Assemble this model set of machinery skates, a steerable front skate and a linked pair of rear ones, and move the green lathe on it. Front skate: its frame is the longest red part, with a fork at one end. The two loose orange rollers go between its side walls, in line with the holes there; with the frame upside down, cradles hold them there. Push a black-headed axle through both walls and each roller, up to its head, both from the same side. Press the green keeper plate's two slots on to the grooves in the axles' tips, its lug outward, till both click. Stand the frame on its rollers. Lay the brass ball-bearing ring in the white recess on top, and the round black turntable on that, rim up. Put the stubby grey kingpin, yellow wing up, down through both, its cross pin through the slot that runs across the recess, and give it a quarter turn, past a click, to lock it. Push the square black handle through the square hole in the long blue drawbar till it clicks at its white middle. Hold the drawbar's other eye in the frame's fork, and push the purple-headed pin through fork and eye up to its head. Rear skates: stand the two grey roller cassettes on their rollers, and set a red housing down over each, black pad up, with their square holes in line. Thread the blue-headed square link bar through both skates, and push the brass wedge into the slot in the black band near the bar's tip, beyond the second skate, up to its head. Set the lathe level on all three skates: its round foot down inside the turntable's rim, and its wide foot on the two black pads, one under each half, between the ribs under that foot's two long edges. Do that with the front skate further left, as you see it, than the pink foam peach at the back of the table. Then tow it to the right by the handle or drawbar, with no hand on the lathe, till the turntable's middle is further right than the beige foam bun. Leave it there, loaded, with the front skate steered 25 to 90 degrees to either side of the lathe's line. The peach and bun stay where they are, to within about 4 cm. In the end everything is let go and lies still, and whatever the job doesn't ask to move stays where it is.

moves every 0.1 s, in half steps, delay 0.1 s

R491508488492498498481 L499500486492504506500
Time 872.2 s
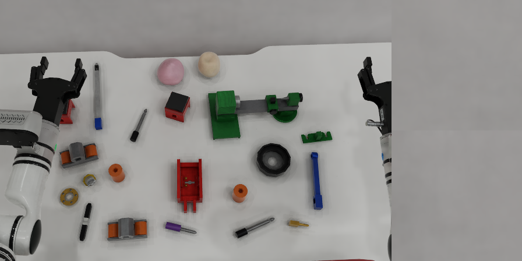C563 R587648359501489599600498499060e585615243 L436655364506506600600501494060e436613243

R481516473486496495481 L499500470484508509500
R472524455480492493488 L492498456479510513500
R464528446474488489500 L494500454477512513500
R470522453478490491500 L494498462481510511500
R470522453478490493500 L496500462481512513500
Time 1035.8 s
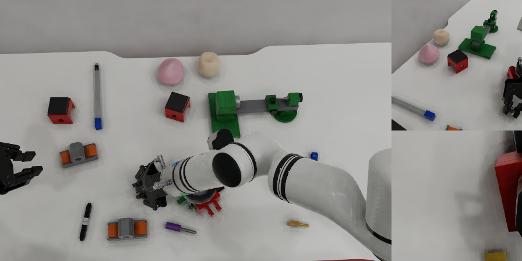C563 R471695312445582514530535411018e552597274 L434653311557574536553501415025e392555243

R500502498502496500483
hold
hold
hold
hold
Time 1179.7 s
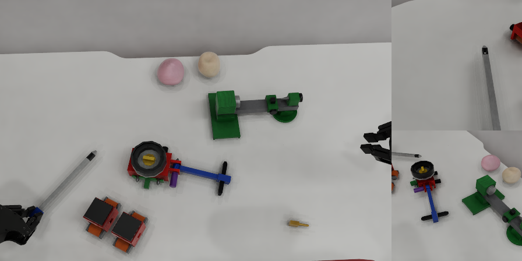C563 R573654320439575527540500592017e627574248 L423691299537578551580501440014e395578234

hold
L500508502
L500516502
L502520500
L502512500
L502510500
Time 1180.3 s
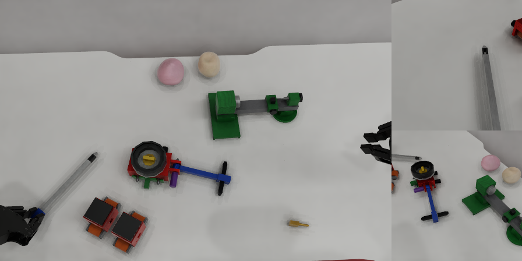C563 R573654320439575527540500592017e627574248 L423694299537578551580501440014e396581235

L500512502
L500512500
L500510500
L500510500
L502508500
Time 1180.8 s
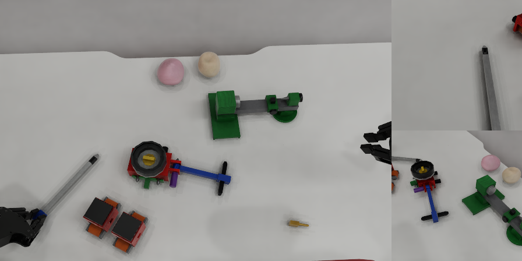C563 R573654320439575527540500592017e627574248 L423696299537578551580501440014e397583235

hold
hold
hold
L500500502502502500514
L500500502502502500507
L500500502500500500505
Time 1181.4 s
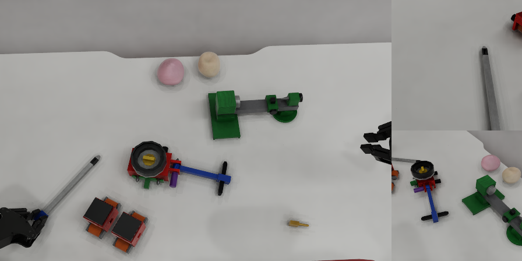C563 R573654320439575527540500592017e627574248 L423697299537577551580501440018e398584235

hold
hold
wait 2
L494492494
L491482488
L485474481
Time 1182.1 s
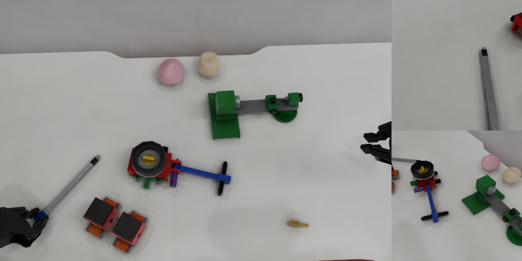C563 R573654320439575527540500592017e627574248 L423696299537577551580501439021e397582235

L481470477
L473468467
L470466459
L473474467
L483484479
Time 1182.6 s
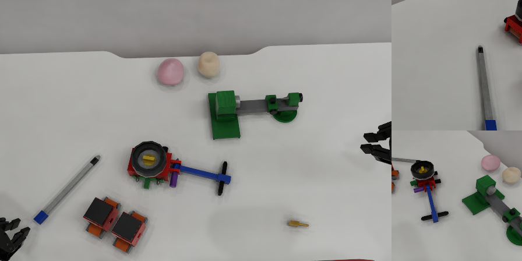C563 R573654320439575527540500592017e627574248 L417688291537578551579502439021e393575229

L492490490
L492492490
L492492490
L492492490
L494492490
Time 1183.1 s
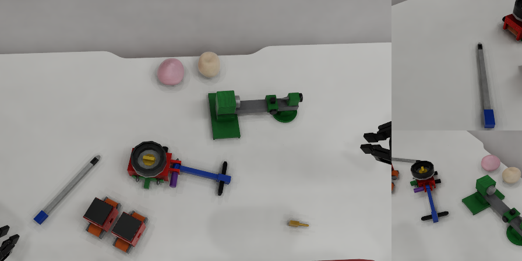C563 R573654320439575527540500592017e627574248 L414686288537578551580502439021e392573226

L496494494
L498496498
hold
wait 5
L504496506497496514506
L506490510493494528506
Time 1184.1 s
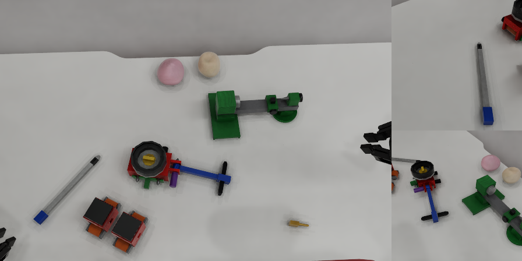C563 R573654320439575527540500592017e627574248 L414685287535579551580503440021e392571226

L513482513489492532500
L509484512487492531500
L513484515483494529500
L513482517479496529500
L515480519477498527500
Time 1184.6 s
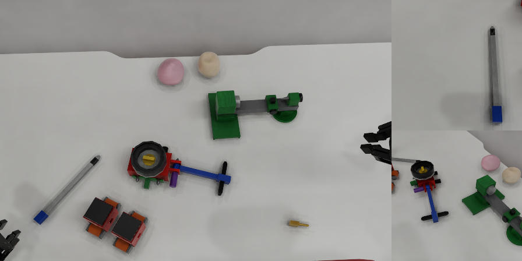C563 R573654320439575527540500592017e627574248 L416682290507591540581518444026e391564231

L513482519473498525500e520492591
L513482521469498521500e528492593
L519482519469496515500
L515482521468498511500
L511484519466500508500
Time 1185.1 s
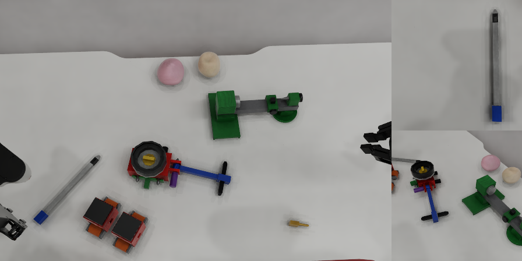C563 R573654320439575527540500592017e627574248 L419678293492598516579516441026e397561252

L511484521466498506500
L511486517464496504500e553526560
L509496512472496501500e544536544
L512504509480494499500
L504506500490496502500
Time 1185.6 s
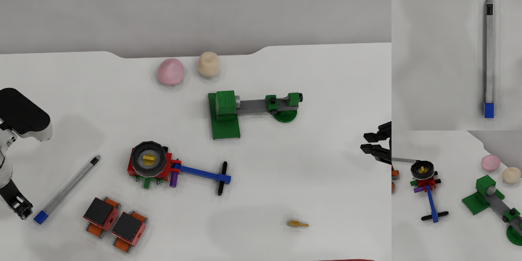C563 R573654320439575527540500592017e627574248 L421675297488599488579502439026e408564267

L504502504
hold
hold
hold
L502518504
L504536506
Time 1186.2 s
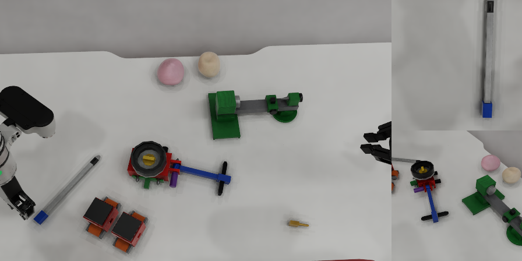C563 R573654320439575527540500592017e627574248 L422677297488598486580501440026e412567270

L506556506
L504562504
L504546500
L500536498
L498534500
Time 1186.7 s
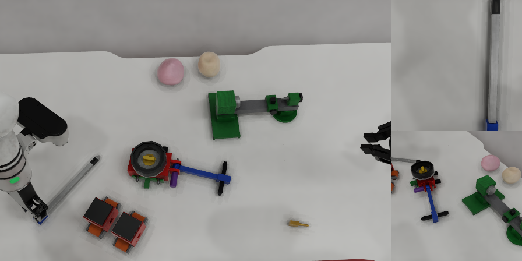C563 R573654320439575527540500592017e627574248 L423688299488598486580501440026e416575271

L496534496
L498522498
L496518496
L496518496
L496518494
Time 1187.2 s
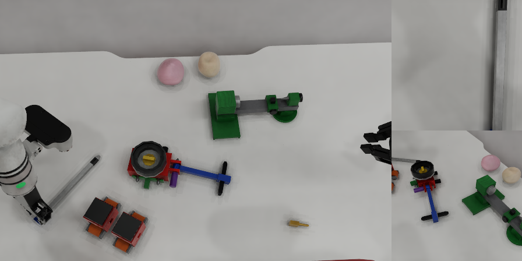C563 R573654320439575527540500592017e627574248 L423694299488598486580501440026e419579271

L496512496
L496512498
L496514498
L498512496
L498508496498500500490
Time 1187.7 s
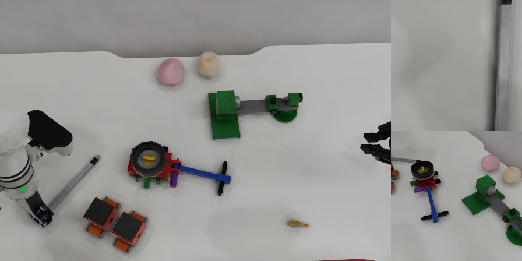C563 R573654320439575527540500592017e627574248 L422697298488598486580501440026e420581271

L496506498498502500490
L498504498500500500477
L502502500500500500482
L500502500500500500487
L500500498500500500486
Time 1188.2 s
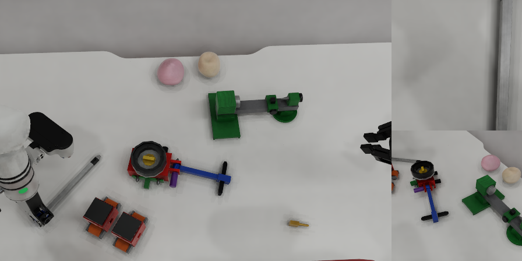C563 R573654320439575527540500592017e627574248 L422698298488598485580501439014e421582271

L500500498500500500486
hold
hold
hold
L498486500
L498470502
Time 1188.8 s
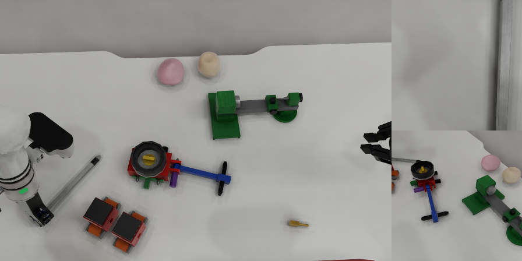C563 R573654320439575527540500592017e627574248 L422698298488598485580500439014e421582271

L491468512500512498490
L489474520502524496490
L489482524502532496490
L489486526502536496490
L489490530504536496490
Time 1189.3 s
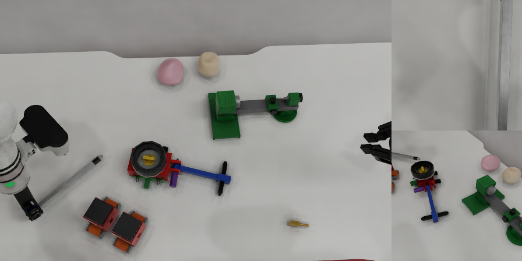C563 R573654320439575527540500592017e627574248 L419692300488598487566499425014e418578271

L487492529504536498490
L487494527502536498490
L485494527502536498490
L487494529502536498490
L489494528502536498490
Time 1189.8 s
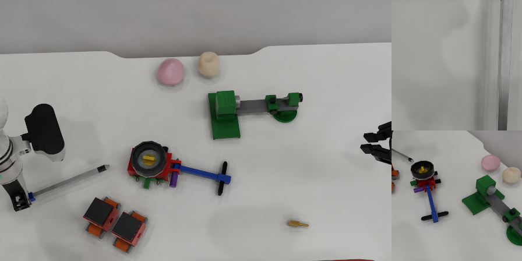C563 R573654320439575527540500592017e627574248 L416691307486599493537499407014e417577271

L489494528502536498490
L489494528504536500490
L485494529504536500490
L485494527502538500490
L485496525502534502490
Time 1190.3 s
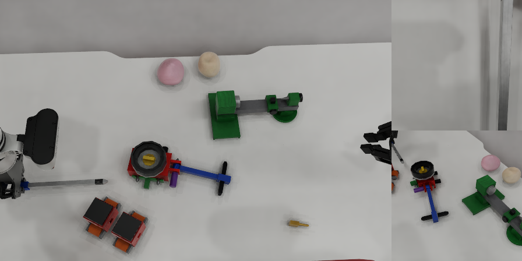C563 R573654320439575527540500592017e627574248 L412690313485599500502500400014e417577271

L489496526502536502490
L489496528500538502490
L489496530502536502490
L493500528502534502490
L495502524502530502490
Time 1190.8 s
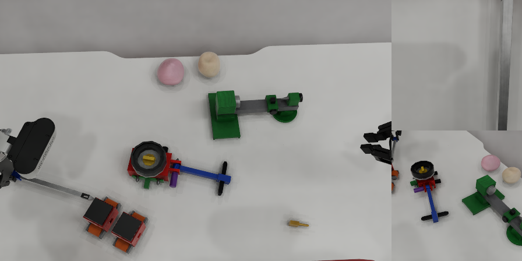C563 R573654320439575527540500592017e627574248 L408689320484599506464500407014e418577271

L497502518500520502490
L506504510500510500490
L512508503
L514510499
L510510498502502500490
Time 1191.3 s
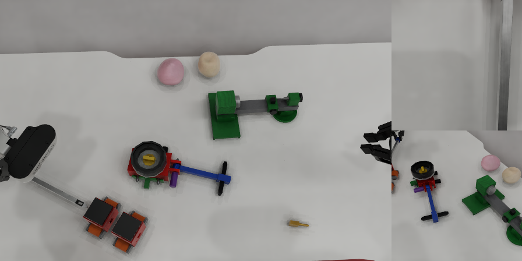C563 R573654320439575527540500592017e627574248 L408691322484598508456500410014e419579272

L508508498
L504504498
hold
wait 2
L502498498500500500509
L502498496
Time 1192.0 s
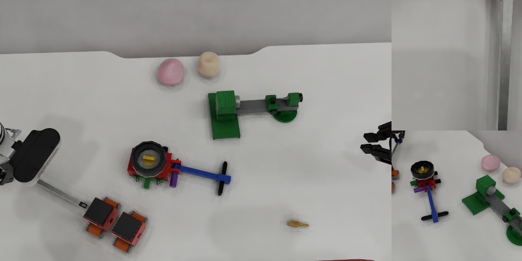C563 R573654320439575527540500592017e627574248 L410692321484598508455500411014e419579271

L506498496
L508498494
L512498495
L510498494
L512500495
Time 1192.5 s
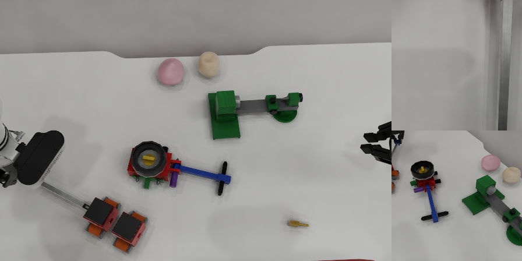C563 R573654320439575527540500592017e627574248 L412692320484598508455500411014e418578271

L512500495
L514500493
L516498491
L520498491
L522498491
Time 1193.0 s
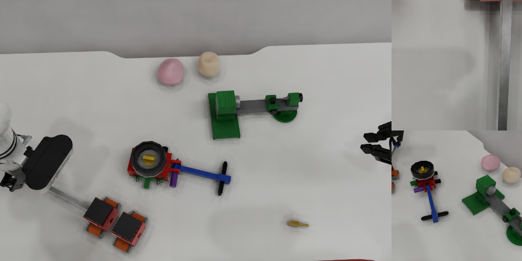C563 R573654320439575527540500592017e627574248 L416692317484598508456500410014e417577271

L522498491
L522498491e496508494
L520498491e496510494
L525502487
L527502487
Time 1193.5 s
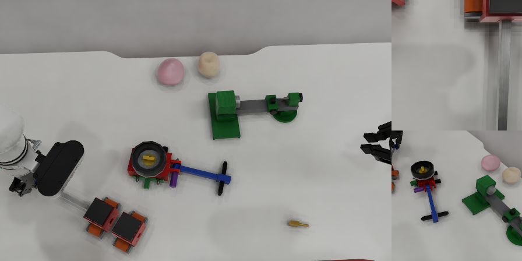C563 R573654320439575527540500592017e627574248 L421692315484598509455501410014e417578270

L525500489
L523498489
L523498489
L514500493
L510500494
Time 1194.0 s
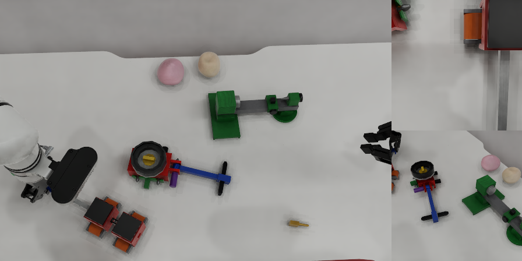C563 R573654320439575527540500592017e627574248 L426692313484598509455501411014e417577270

L512498495
L516498493
L510500496e500510496
L510500496e500512494
L512500493
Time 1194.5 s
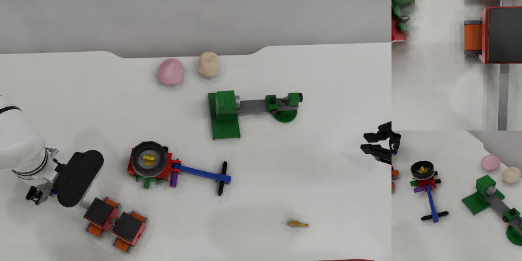C563 R573654320439575527540500592017e627574248 L428692312484598509455500411014e417578270

L514500493
L508500496
hold
hold
hold
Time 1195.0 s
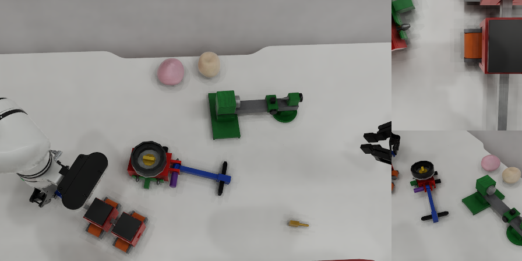C563 R573654320439575527540500592017e627574248 L430692311484598509455500411014e417579270

L500498500500500500514
L500498500500500500507
hold
hold
hold
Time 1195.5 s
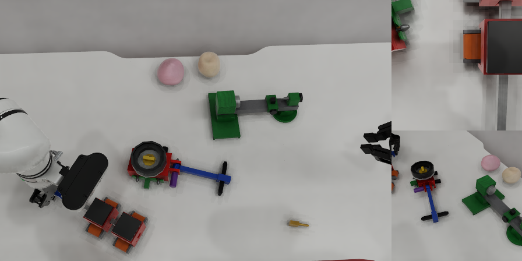C563 R573654320439575527540500592017e627574248 L430692311484598508455500411022e417579270

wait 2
L492500506
L481500511
L475500513
L477500511
L486506507500498500478
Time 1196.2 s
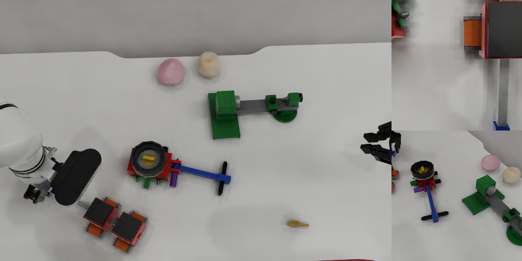C563 R573654320439575527540500592017e627574248 L427692312484598508454500411022e417579270

L494510504500498500478
L508508496500500500489
L516504491
L519504489
L519502487
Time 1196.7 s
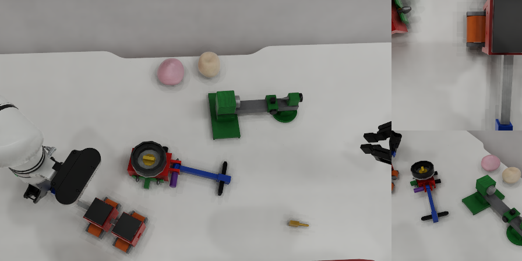C563 R573654320439575527540500592017e627574248 L427693312483598509456501410000e417579270

L521502489
L521502489
L521502489
L521502489
L521502489
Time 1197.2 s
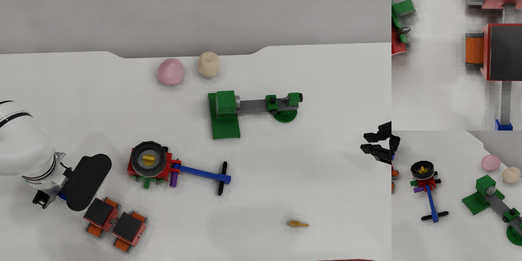C563 R573654320439575527540500592017e627574248 L432693310483598509456500410000e418580270

L521502489
L521500489
L521500489
L519502489
L521502489
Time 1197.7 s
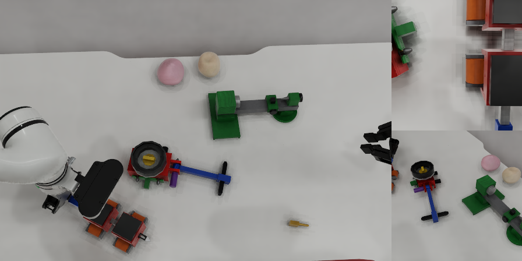C563 R573654320439575527540500592017e627574248 L436693308484598509456501410000e419580270

L521502489
L521502489e504512496
L519502489e502512494
L519502489
L512502493
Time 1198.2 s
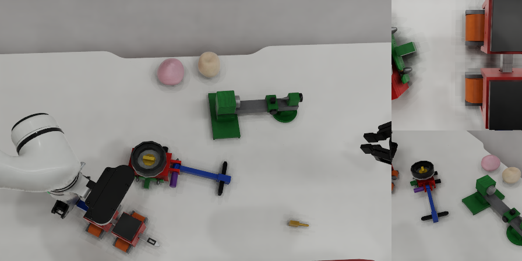C563 R573654320439575527540500592017e627574248 L441693306483598509455500411000e420582270

L504500496
L492496504
L480492509
L484464509
L492440504
